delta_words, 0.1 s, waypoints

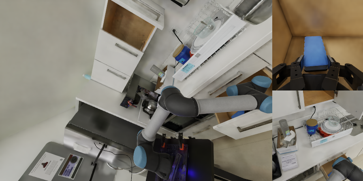R -24 881 685, -69 64 34, 44 0 90, 48. Camera 551, -31 16 94, 45 89 0

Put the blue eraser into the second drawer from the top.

R down 5 near 1 tipaway 0 close 38
